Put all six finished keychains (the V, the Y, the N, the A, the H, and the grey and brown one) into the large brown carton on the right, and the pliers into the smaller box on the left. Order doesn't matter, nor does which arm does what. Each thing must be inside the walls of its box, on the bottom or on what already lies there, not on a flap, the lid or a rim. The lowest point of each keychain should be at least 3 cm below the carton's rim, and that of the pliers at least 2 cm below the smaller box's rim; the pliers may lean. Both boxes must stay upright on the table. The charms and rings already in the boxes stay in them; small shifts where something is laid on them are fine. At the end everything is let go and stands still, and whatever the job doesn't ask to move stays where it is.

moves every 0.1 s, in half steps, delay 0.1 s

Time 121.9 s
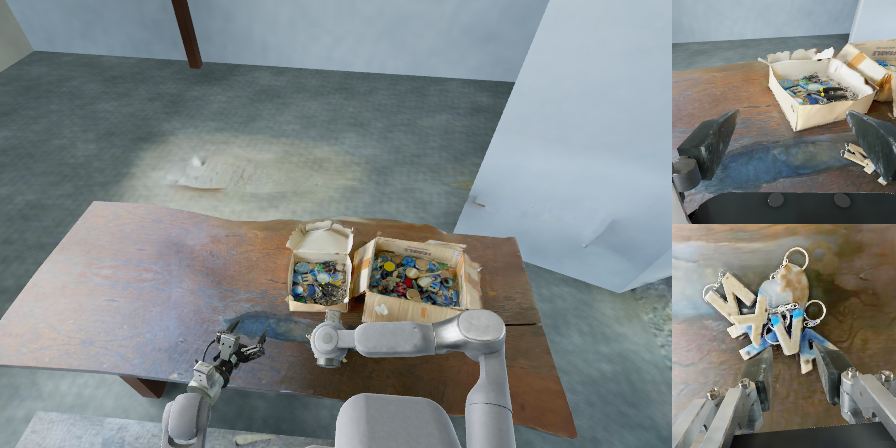C548 R503786367503595531600500493037e590698338 L446748373533526591594500466088e421760220

hold
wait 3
R499520510
R499538520
R500542516
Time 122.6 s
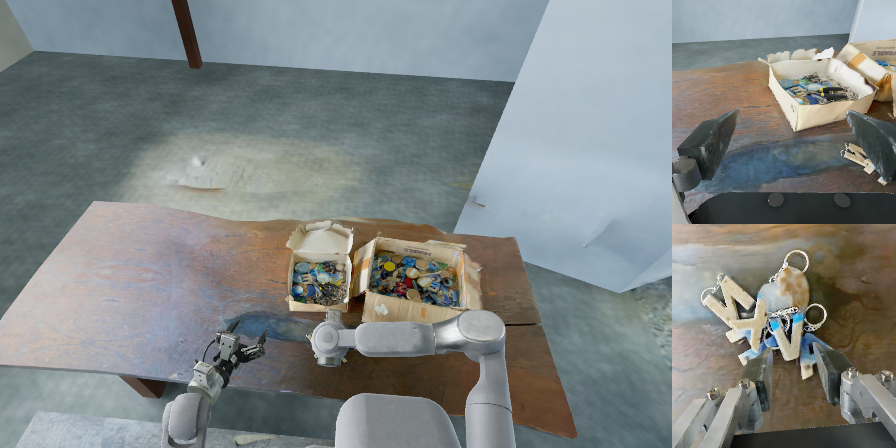C548 R503789368502595531600500493037e590699338 L446748373533526591594500466088e421760220

R499534510
R497524503
R498516499
R498508499500500500463
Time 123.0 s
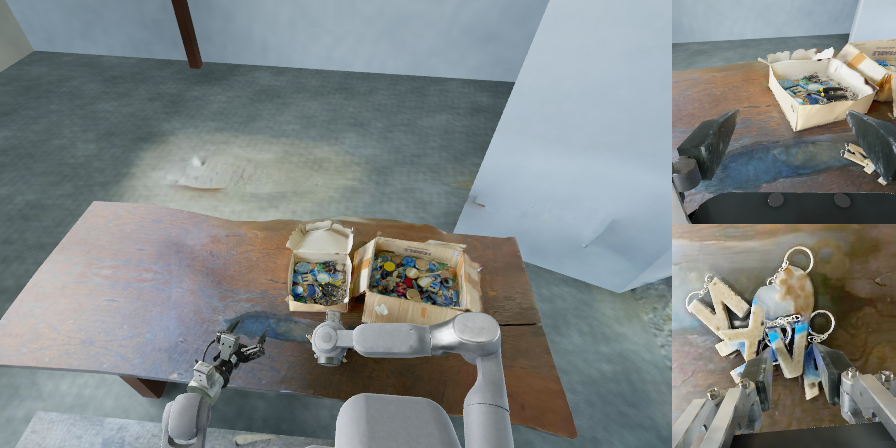C548 R503795370503595531600500492037e589702338 L446748373533526591594500466088e421760220

R498504499500500500463
R498502499500500500474
R498502499500500500475
R498502499500500500475
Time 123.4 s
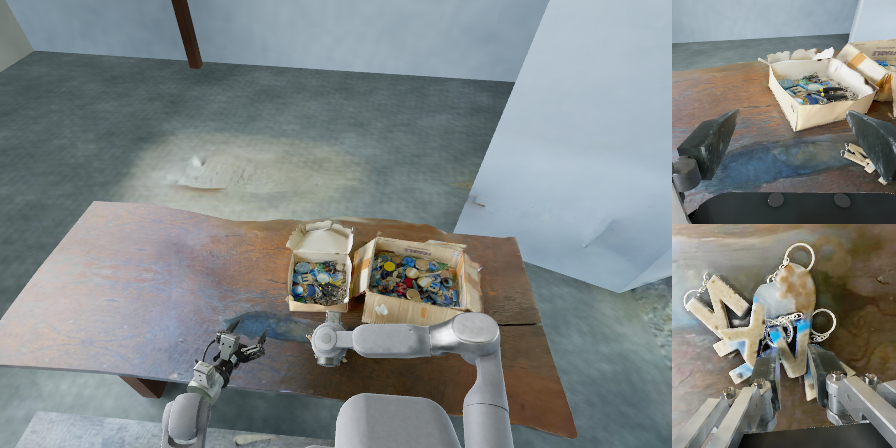C548 R503795370503595531600499492026e589702338 L446748373533526591594500466088e421760220

R498494499
R500484500
R503458503
R506434508
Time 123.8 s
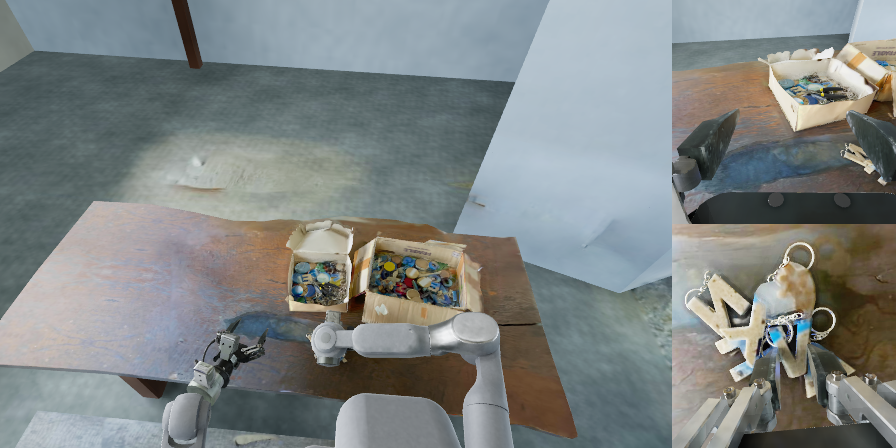C548 R503794370503595530600499492026e589701338 L446748373533526591594500466088e421760220

R517422523
R526420534
R520448526
R507478512
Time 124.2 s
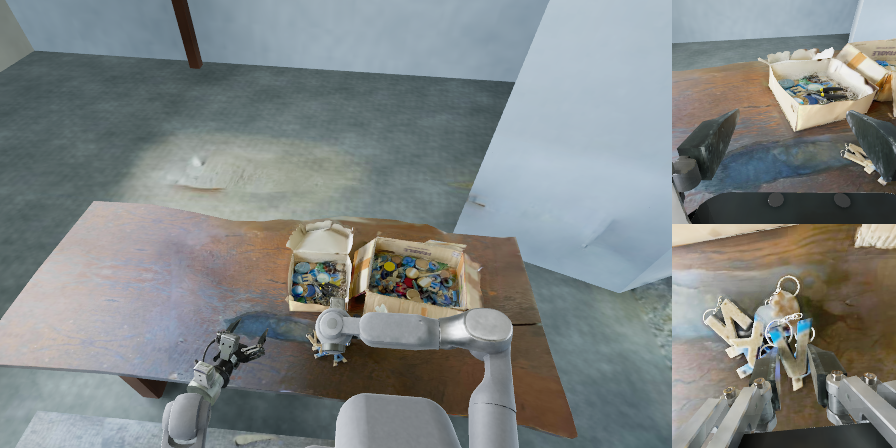C548 R506780374503595531600500492026e593695338 L446748373533526591594500466088e421760220

R502496501
R502496501
R501496502
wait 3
R523478523
R546456544502500501490
R555448556
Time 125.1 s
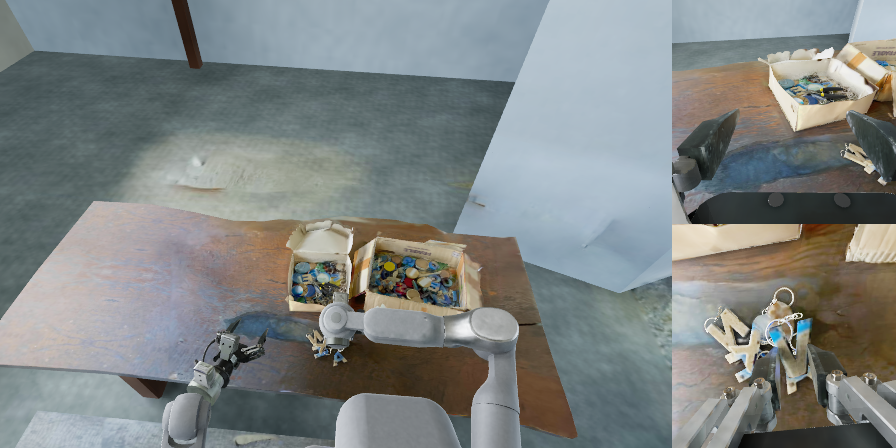C548 R511775378503595531600499493026e596693336 L446748373533526591594500466088e421760220

R552452552504502501490
R548460550
R549464549504502501490
R549472549
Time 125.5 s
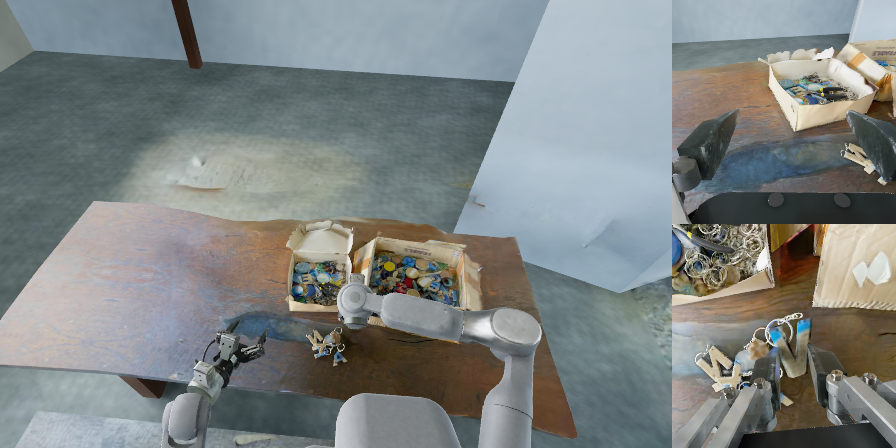C548 R520768386503595532600500493026e603689334 L446748373533526591594500466088e421760220

R549478549
R552484552502502499490
R554488552
R552494552504502501490
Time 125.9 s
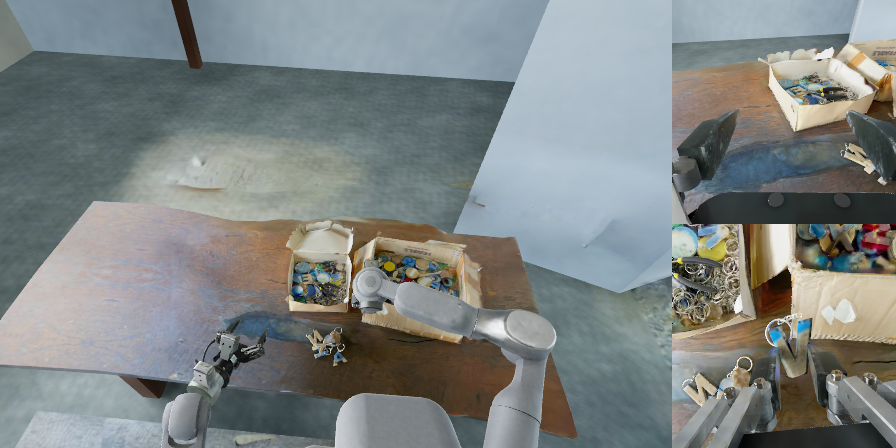C548 R530764396503594534600499493026e609687331 L446748373533526591594500466088e421760220

R554498552
R555502548
R555504548502504499490e515490492
R555506548e513488491
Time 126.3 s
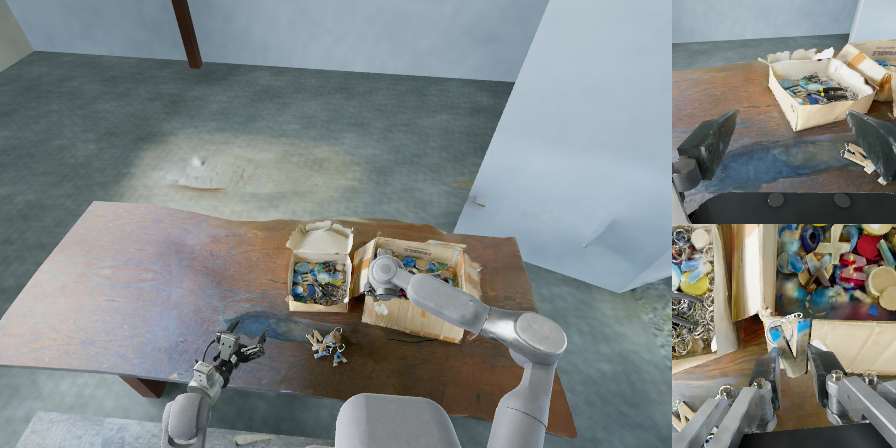C548 R540763406503593536600500493026e613687329 L446748373533526591594500466088e421760220

R559500551
R558498553
R557500551502502501490
R555502550
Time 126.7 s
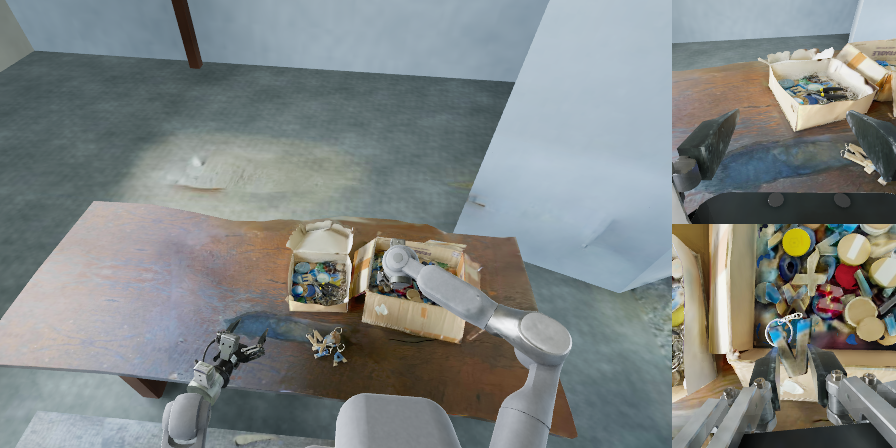C548 R551763416503593537600500492026e615686328 L446748373533526591594500466088e421760220

R557506549502502501490
R557508549
R556512546
R554524546502502499490
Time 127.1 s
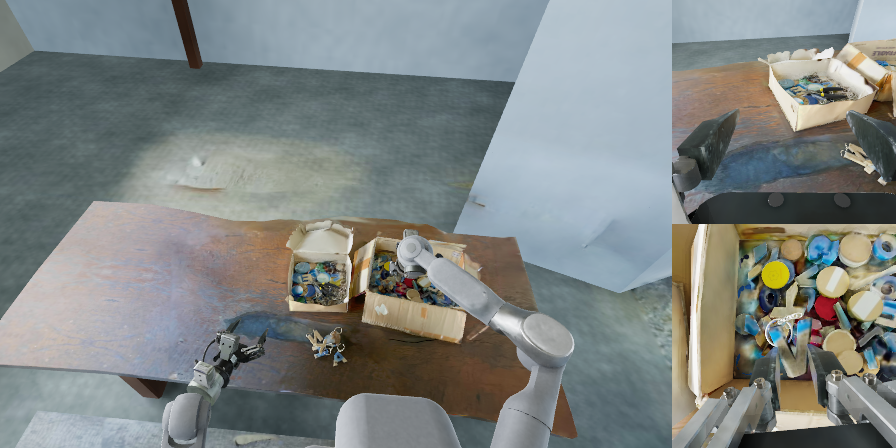C548 R562764427502593538600501492026e616687328 L446748373533526591594500466088e421760220

R552530545
R537550531
R534558522503502497490
R514574508
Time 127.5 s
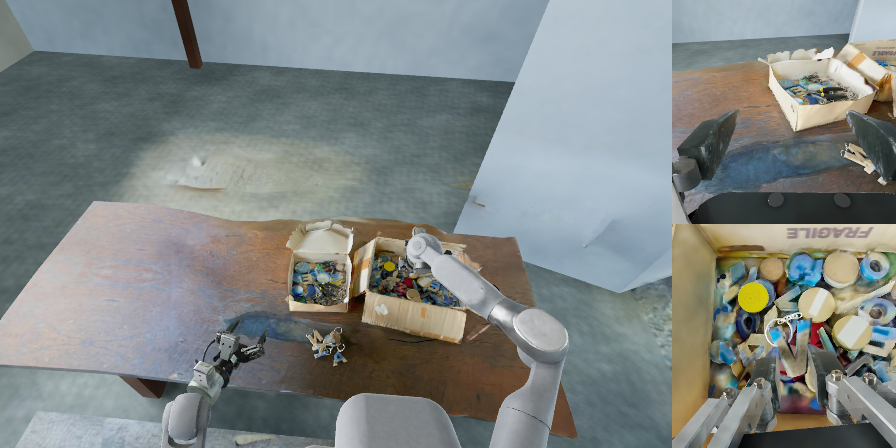C548 R570770435503591540600500492026e614685328 L446748373533526591594500466088e421760220

R508582500
R504570499
R501558498e485506508
R498532499501500498516e488496507
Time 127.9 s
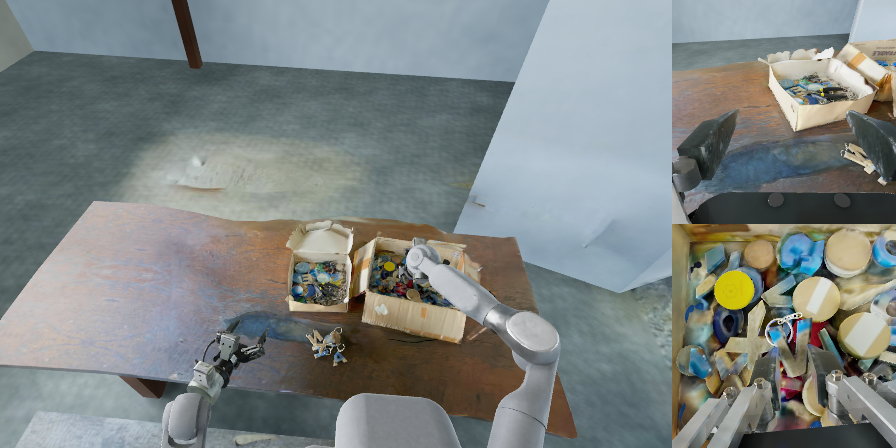C548 R571784435503591540600501491026e614691329 L446748373533526591594500466088e421760220

R504510499501500496516
R498498501500500500514
R498500501500500500505
hold
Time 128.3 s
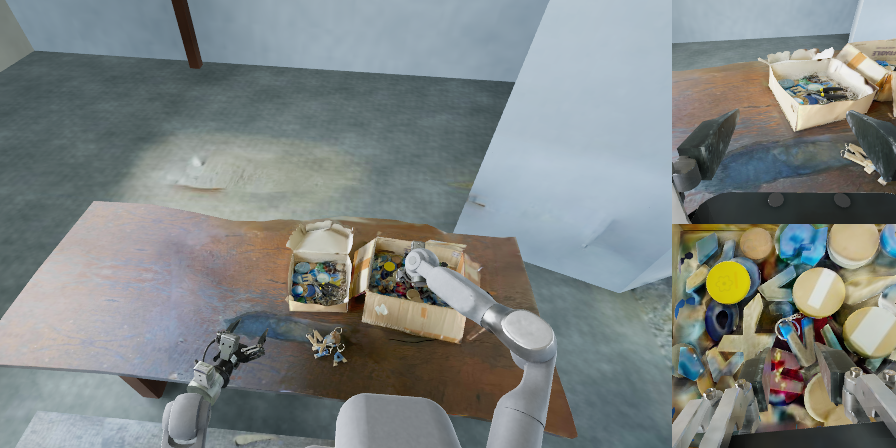C548 R572786435504591540600500491040e613690330 L446748373533526591594500466088e421760220

hold
hold
R491462494
R487422486
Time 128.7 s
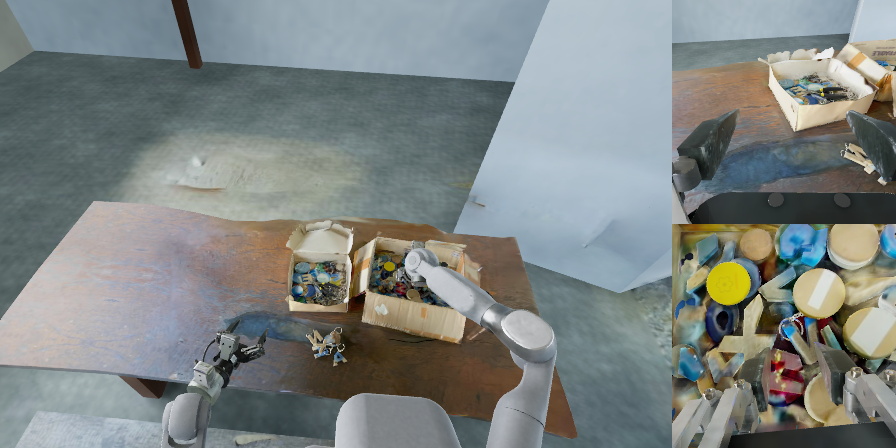C548 R571785434505592540600499490040e613688329 L446748373533526591594500466088e421760220

R471404469
R459412452
R447424436502498501481
R444426433502498501481
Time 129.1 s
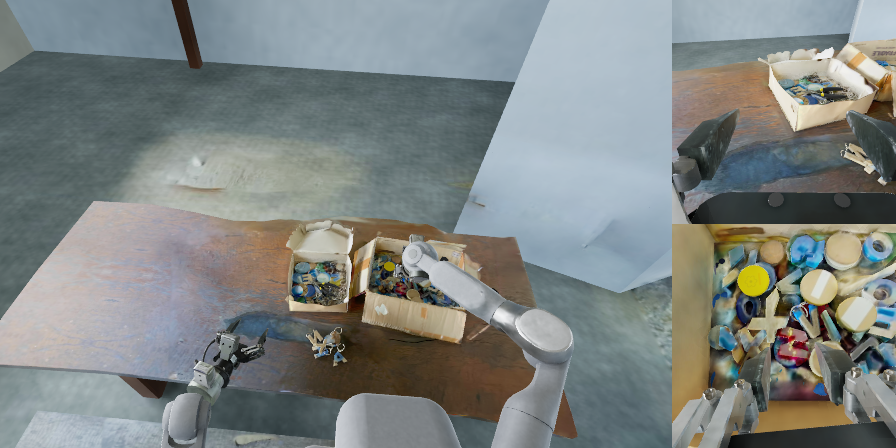C548 R564767425505591540599499490036e616680326 L446748373533526591594500466088e421760220

R444428431500498500486
R446428433
R467456462
R489484489e507502496
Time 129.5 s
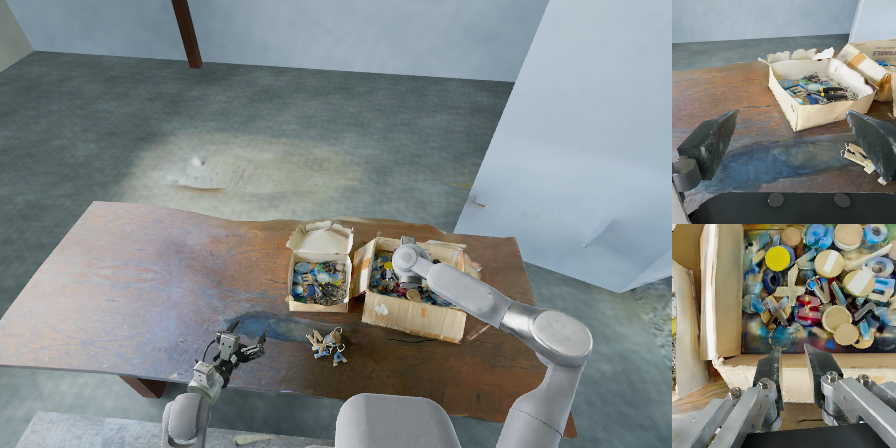C548 R555756414505591540600499490022e618673323 L446748373533526591594500466088e421760220

Re509512498
R499504498
R499504498
R501504498
